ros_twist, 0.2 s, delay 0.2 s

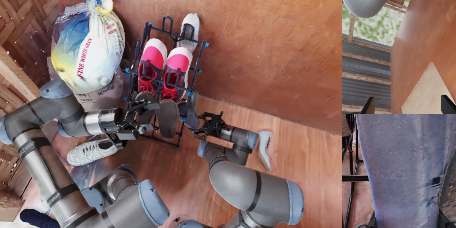R 500 -106 139, 20 85 -48, 98 -14 16, 71. L 272 38 611, 24 -88 42, 93 8 -36, 87. Camera 3 -14 1227, 42 2 -91, 28 -95 11

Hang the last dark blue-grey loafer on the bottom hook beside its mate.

right_twist: {linear: {x: -0.008, y: 0.000, z: -0.030}, angular: {x: 0.08, y: 0.09, z: -0.02}}
right_gripper: {position: 0.030}
left_twist: {linear: {x: 0.000, y: 0.000, z: 0.000}, angular: {x: 0.00, y: 0.00, z: 0.00}}
left_gripper: {position: 0.088}
